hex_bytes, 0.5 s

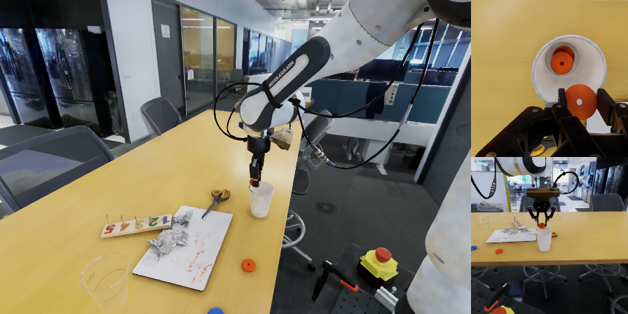R 87 406 682, 3 100 -2, -28 -1 -96, 37. Camera 547, 1 42 91, 100 -3 0

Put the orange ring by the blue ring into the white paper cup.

8877758028037F97DBFFD
